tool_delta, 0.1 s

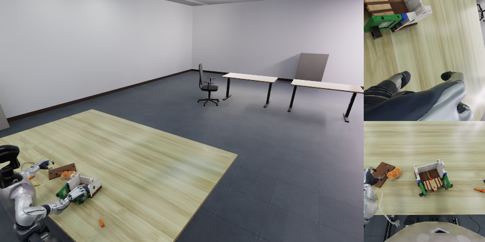R -605 894 935, 16 63 76, 54 -70 46, 40, tips -2 70 136, 0 124 134, -12 81 87, -26 81 86, -39 85 77. L -1029 958 1278, 48 75 45, -12 -45 88, 29, tips 2 75 134, 1 119 134, 12 82 88, 27 82 88, 40 85 79. Camera 1109, 0 41 91, 100 0 0

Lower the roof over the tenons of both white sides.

R500500500500500500504t500501500i500499500m500500500r500500500 L523508529507509479499r500500500l500500500
